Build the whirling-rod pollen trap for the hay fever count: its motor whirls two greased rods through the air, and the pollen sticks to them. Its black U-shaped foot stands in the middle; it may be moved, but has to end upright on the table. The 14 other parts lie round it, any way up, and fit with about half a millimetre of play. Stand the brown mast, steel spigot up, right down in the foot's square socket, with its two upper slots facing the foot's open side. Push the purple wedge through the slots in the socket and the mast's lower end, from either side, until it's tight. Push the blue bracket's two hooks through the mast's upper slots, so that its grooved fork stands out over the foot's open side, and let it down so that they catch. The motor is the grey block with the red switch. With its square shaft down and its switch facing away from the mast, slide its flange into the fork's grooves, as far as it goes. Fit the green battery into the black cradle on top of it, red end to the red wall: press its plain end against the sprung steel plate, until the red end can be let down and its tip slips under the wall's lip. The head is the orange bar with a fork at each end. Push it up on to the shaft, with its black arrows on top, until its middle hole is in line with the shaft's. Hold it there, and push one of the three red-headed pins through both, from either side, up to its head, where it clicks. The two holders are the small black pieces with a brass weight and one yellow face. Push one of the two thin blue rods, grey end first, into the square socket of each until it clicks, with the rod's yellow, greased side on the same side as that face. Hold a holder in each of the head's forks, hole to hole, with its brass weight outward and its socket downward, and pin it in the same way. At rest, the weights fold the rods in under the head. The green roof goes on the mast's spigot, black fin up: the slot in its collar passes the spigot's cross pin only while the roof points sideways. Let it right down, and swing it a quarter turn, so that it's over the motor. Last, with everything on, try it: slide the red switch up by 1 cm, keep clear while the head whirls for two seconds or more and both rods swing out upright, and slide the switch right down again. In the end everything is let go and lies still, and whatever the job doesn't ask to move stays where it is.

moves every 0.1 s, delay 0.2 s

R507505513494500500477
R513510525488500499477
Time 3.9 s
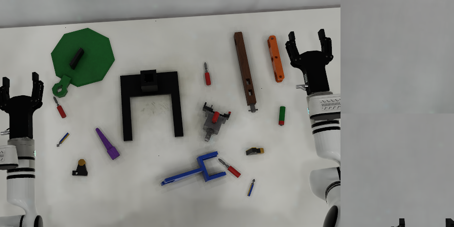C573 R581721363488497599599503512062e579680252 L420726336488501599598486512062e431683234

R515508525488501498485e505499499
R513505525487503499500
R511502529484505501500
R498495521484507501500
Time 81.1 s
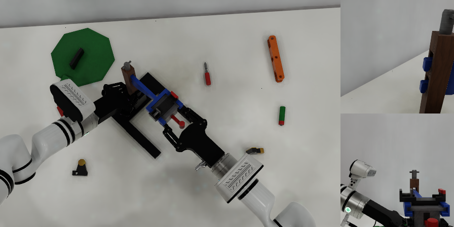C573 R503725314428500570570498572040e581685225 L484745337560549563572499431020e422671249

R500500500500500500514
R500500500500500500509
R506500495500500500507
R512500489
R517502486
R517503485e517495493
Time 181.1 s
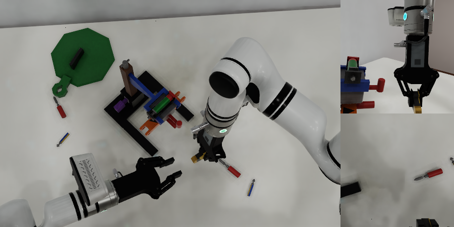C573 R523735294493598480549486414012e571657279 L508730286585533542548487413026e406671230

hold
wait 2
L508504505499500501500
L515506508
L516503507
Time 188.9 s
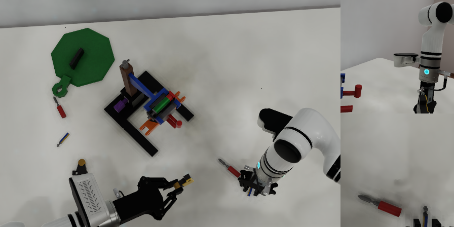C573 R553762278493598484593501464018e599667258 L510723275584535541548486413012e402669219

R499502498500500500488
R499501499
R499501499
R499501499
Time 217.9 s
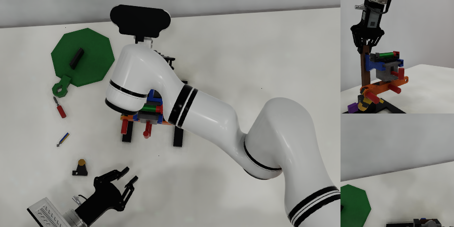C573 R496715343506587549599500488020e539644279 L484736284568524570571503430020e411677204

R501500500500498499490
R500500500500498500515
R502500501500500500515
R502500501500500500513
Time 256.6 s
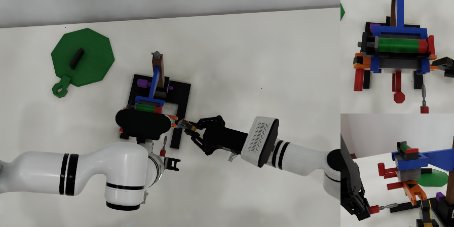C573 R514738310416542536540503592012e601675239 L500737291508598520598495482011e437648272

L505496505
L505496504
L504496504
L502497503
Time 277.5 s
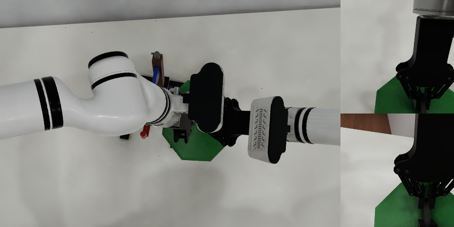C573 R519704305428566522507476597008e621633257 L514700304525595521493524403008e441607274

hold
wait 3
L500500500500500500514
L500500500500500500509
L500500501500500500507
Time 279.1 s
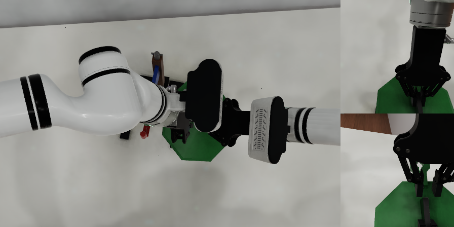C573 R519704305428566521506476597008e620632259 L513692302525595521493523403017e437603272

R500488536494503486493 L463498496
R499487536496502488493 L462498497
R499490529496502490493 L467498498
R498490529495503490493 L467498498
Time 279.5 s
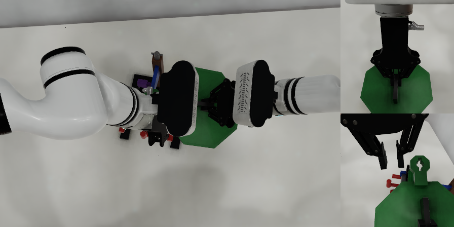C573 R521703314440579517510486599008e612625269 L502689300525595521492524403017e428600269

R498490531494504489493 L465499497
R497490529495503490493 L466500498
R496490526495503490493 L467500498
R498492526494503489493 L465500497
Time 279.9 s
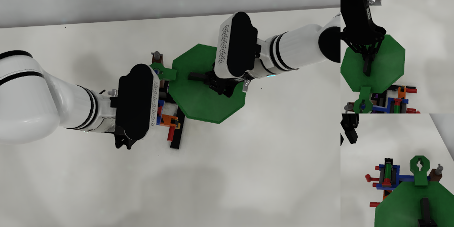C573 R522700326454588513514493599008e599620280 L489689299525595521492524403017e417600263

R496492524495503490493 L467501497
R494494512498501495493 L466501497e481494478
R495498501 L464500497e481494476
L466500498
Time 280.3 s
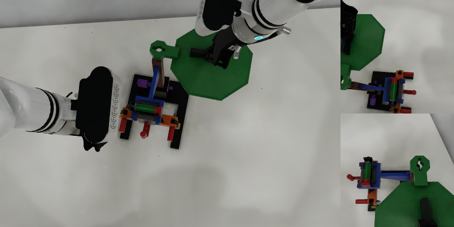C573 R522697336467594508518498598008e583617287 L476689297525595521492524403017e407599255

L467501497
L467501496
L469501497
L479501498
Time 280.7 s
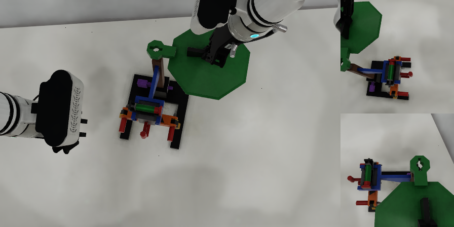C573 R521697336467594508518498598008e581617287 L465689297525594521492524403017e401598248

L483501498
L485501498
L485501498
L488500498
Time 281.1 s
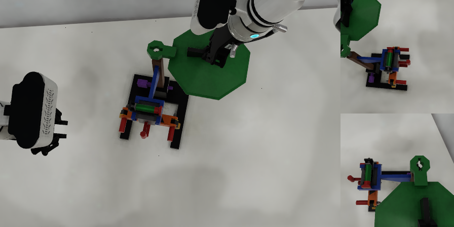C573 R521697336467594508518498598008e581617287 L455689296525594522493524403017e398598242

L489500499
L490501499
L491501499
L492500498
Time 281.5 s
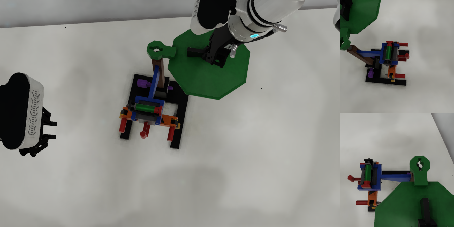C573 R521697336467594508518498598008e581617287 L451690296525594522493524403017e396598240

L492500499
L495500499
L498500499
L499500499
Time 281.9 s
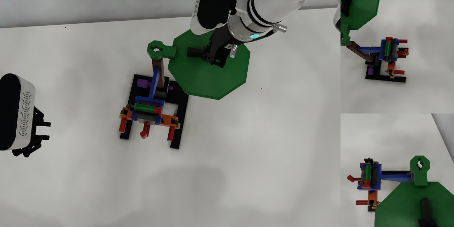C573 R522697336467594508518498598008e581617287 L448690295525594522493524403017e396598238

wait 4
R500501500
R500503500499500500493
R500504499
R500505499
R500506499
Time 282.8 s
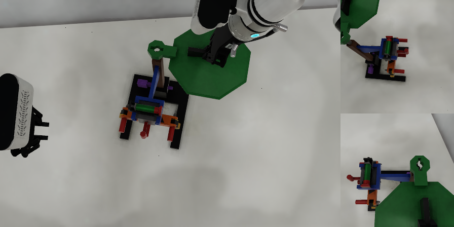C573 R522697337468594508518498598008e581617288 L447690295525595522494524403017e395598238

R500506500
R500506500
R499506500
R500507500
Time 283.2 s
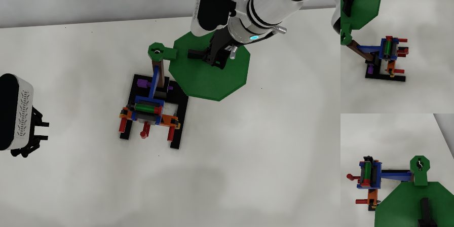C573 R522699336468594507518499598008e581618288 L447690295525595522494524403017e395598238

R500508500
R500508500
R500508500
R500508500
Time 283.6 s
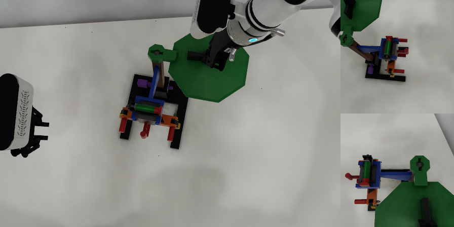C573 R522701336467594507518499598008e581619288 L447690295525595522494524403017e395598238

R500507500
R500505500
R500502500
hold
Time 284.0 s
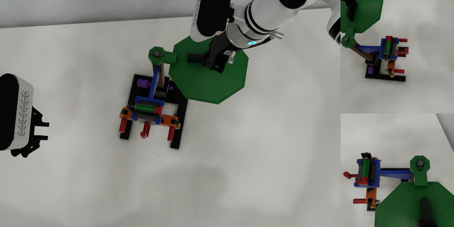C573 R522704336468594507518499598008e581620288 L447690295525595521494524403017e395598238

hold
R498501493500508500493
R497501486500517500493
R496500484501518500493
R495499485501517501493
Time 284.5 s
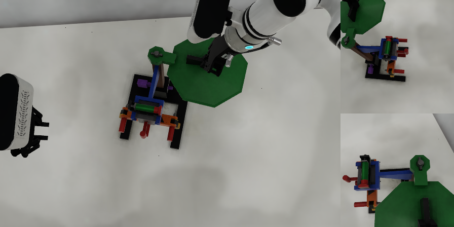C573 R521704334468594509527500596008e583619287 L447690295525595521493524403017e395598238

R493499486501517500493
R491499486502518500493
R489499487502517500493
R488498487502517500493
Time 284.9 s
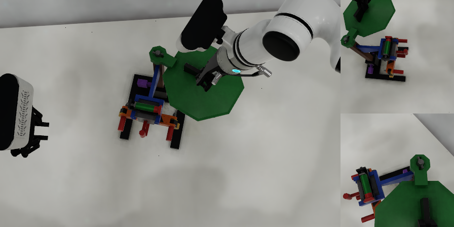C573 R519704328472594518554500584008e586614286 L447690295525595521493524403017e395598238

R486498488501517500493
R486499489501517500493
R485499490501517500493
R485499491502517499493
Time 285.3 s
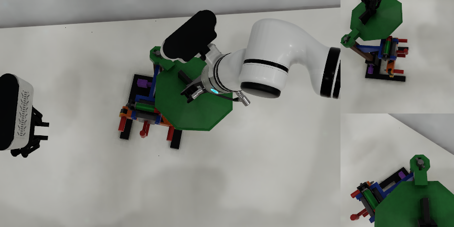C573 R514704322478594526575500566008e581609286 L447690295525595521493524403017e395598238

R484499492502517499493
R483499492501517499493e468505503
R483499494501517499493e467507501
R483500495501518499493
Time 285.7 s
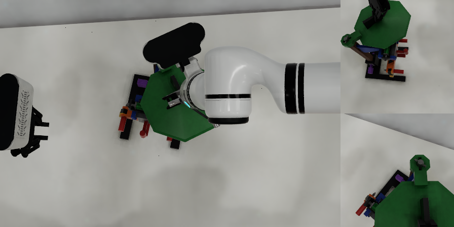C573 R509705319485594531589500545008e571608287 L447690295525595521493524403017e395598238

R482500496501518499493
R482500497501518499493
R489500498501510499493
R490500499501509500493
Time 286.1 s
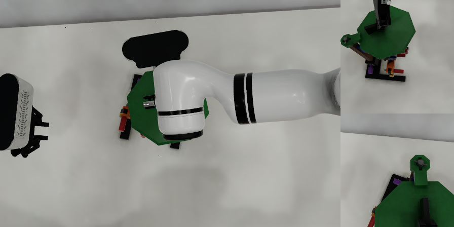C573 R501705316495594534599499516008e556610287 L447690295525595521493524403017e395598238

R489499501500512500493
R489499500500511499493
R494499500501507500493
R495500500501505500493
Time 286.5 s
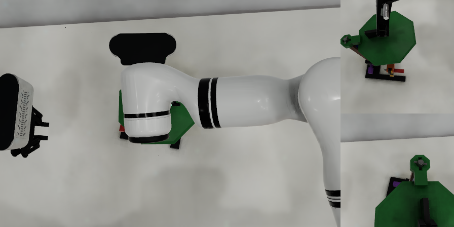C573 R497705316501594535600499500008e547611285 L447690295525595521493524403017e395598238

R494499502501507500493
R493499502500508500493
R493499501500508499493
R493500502501508499493
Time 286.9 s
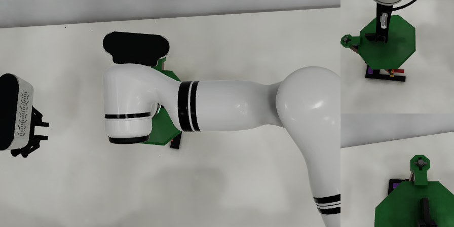C573 R495705316504594535600499490008e542612283 L447690295525595521493524403017e395598238

R495499501501504500493
hold
hold
hold
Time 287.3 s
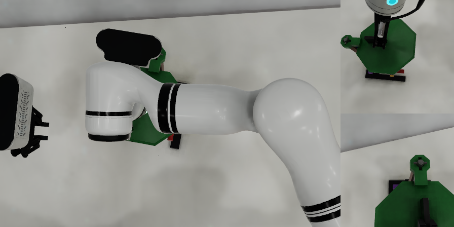C573 R492705316507594534598499482008e537613281 L447690295525595521493524403017e395598237

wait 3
R501500501500500500514 L492506505503494496505
R501500501500500500508 L484511509506488492505
R500494497500500500506 L475518512506485490500
R499488492 L473522514506485490500
R498489493 L480517509503489493500
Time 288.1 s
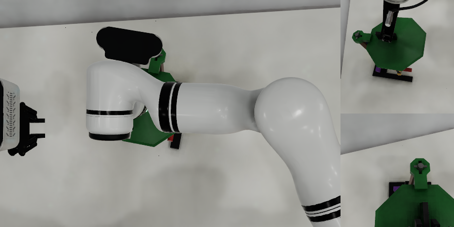C573 R493704317507593535598499482016e537613281 L444692298529591529504529404020e393599233

R498489494 L488521508503490492500
R499486492 L491526514505488490500
R499489494 L491524507503490492500
R508494503 L507522504503491491500
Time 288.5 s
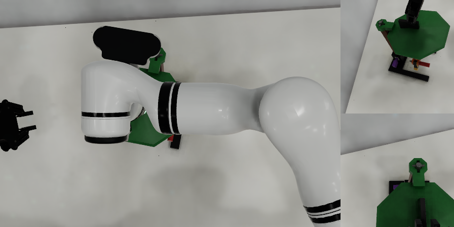C573 R492699314507593535598499482016e537610281 L437700303535585540523534409021e389606228

R516496509 L518524506505489489500
R513497508 L517520500502492491500
R517497511 L520515498502492491500
R524497515 L528513500505490489500
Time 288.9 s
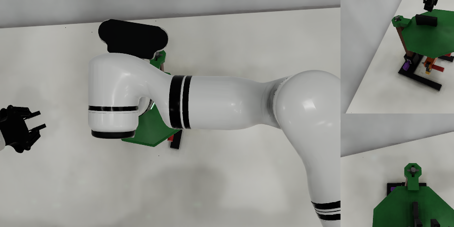C573 R495696316507593535598499482016e541608282 L440709305539578549539535415021e386617226

R521498514 L524512496503493491500
R521501513 L524509497503493490500
R525503514 L530509497504491488500
R522502513 L526509494502493490500
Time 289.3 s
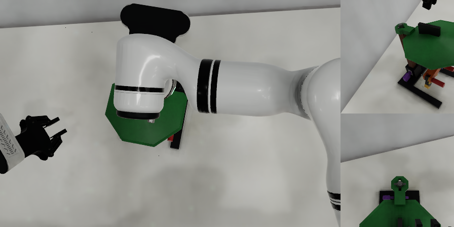C573 R503694321507593535598499482016e548606284 L448714305543570558553533421021e385626223

R521504513 L526506495503493490500
R524508514 L530506496504492487500
R522508511 L527506494502494489500
R520512509500499506500 L526506495502493489500
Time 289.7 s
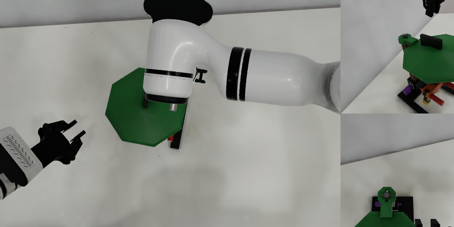C573 R512695327507593535599499483016e557607286 L459716303546560565565528429021e386639218

R521516511501497512500 L531504495504492487500
R523513510501500509500 L527505493502494488500e527544466
R520516507501500510500e546515498 L527505493501494487500
R517523506502497514500e554522493 L531505494502493485500
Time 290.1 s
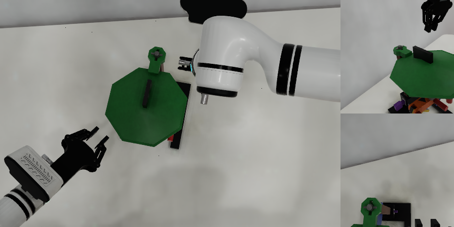C573 R520700331498593537599508485016e571609287 L470718300548550572574520436021e394657206

R521521504501499509500 L528505493501495488500
R519523501500499510500 L527502495502494486500
R512528501501497515500 L529502495504494484500
R516525499500499510500 L526502494501495486500e549516483
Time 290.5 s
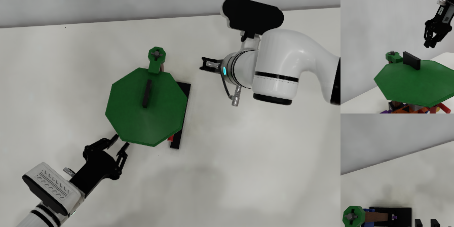C573 R526707334483590539596524488016e589615285 L480720298550540577581509442021e411672192

R513525495500499510500 L511497501500497493500e512504498
R507529495501497515500 L499500502
R511526493499499510500 L499501501
R509526492500500510500 L499501500
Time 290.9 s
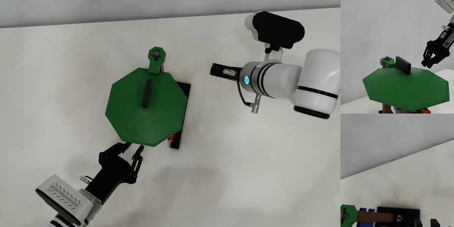C573 R530716334465584541591541494016e601623279 L487720296552531580584500446021e427678184

R502528491502497515500e519529480
R507527489499499510500
R504525489498501511500
R496525487501497515500
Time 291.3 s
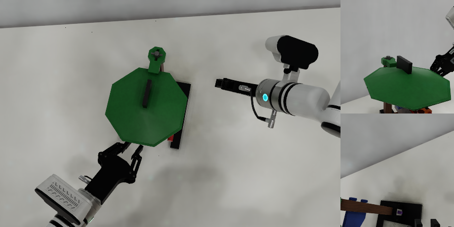C573 R533727332451577541584554498016e609632272 L487720297551531580584500446021e427678185

R501518494500500511500e488502510
R489509492504493511500
R490519484503495514500
R500526479500497508500
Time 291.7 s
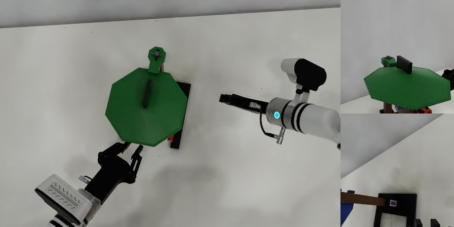C573 R534736328439568540574567499016e607635273 L487720297551532580584500446021e427678185

R495521478499499504500
R493520477
R496518480e506522481
R495516478e508522477
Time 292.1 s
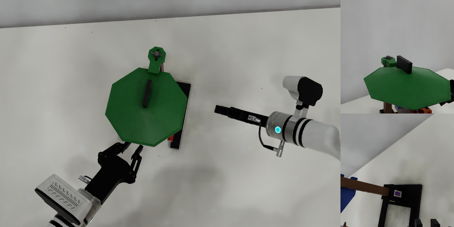C573 R532743321431561539568573504016e608646268 L487720297551532580584500446021e427678185

R494518472
R495516473
R493510475
R490509471
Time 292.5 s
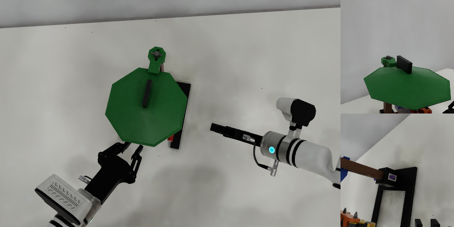C573 R530750312431561539568573504016e610655260 L487720297551532580584500446021e427678185

R492509474
R492506473
R490502470
R492503473
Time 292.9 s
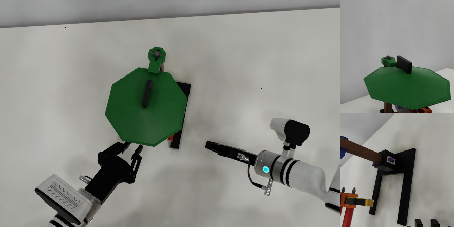C573 R528753303431561539568573504016e612660252 L487720297551532580584500446021e427678185

R493501474
R490497471
R491499474
R493497477
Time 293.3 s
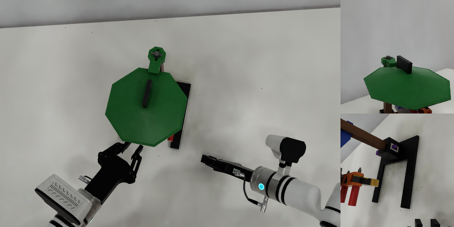C573 R524753293431561539568573505016e613663242 L487720297551532580584500446021e427678185

R493494479
R491495476 Le495499502
R495497485 Le495499502
R495496488
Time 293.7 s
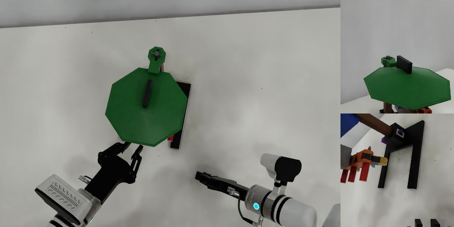C573 R522752285431561539568574504016e614665232 L487720297551532580584500446021e427678185

R496495489
R496496489
R496496491
R496497492
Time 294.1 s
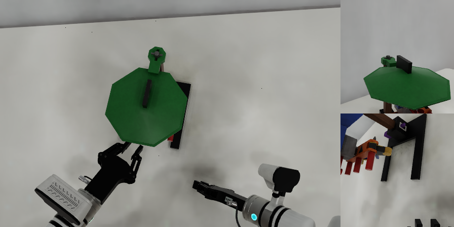C573 R520750279431561538568574503016e614666226 L487720296551532580584500446021e426678185

R496496493
R497497493
R497497494
R498498496
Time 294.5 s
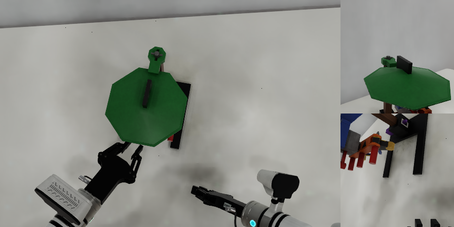C573 R519749276431561538568574503016e613666222 L487720297551531580584500446021e426678185

R498498499
R498499500
hold
hold
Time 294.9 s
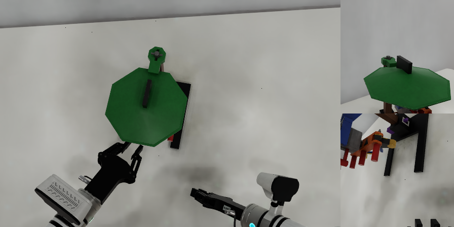C573 R519749275431561538567574503016e613666220 L487720297551532580584500446021e426678185

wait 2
L504503506
L507505510
L507504509501500499500
L506502508
L505501507
L505501507
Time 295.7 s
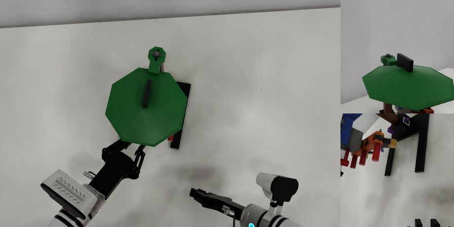C573 R518749275431561538567574503016e613666220 L488722299551531580584500446021e428680188

L504503507
L504502507
L504501507
L503501505e497501507
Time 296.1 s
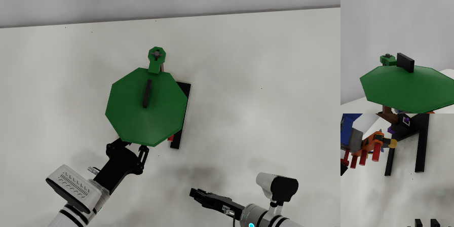C573 R518749275431561538567574503016e613666220 L490723302552531580584499446021e429682190

L501500503500500500479e496500504
L500500501499500499479
L499501500500500500489
L499501500500500500489
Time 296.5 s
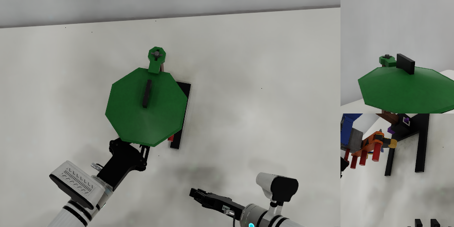C573 R518749275431561538567574503016e613666220 L492723303552531580584499446012e428682192

L499501500500500500489
hold
hold
hold
